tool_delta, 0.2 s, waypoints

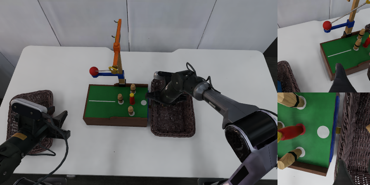R 93 739 353, -25 96 8, 97 25 5, 37. L -248 564 237, 27 53 80, 95 1 -32, 37. Camera 884, 1 88 48, 100 -1 0

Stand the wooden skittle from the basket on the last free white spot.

R505510507490502460501 L500500500500500500501
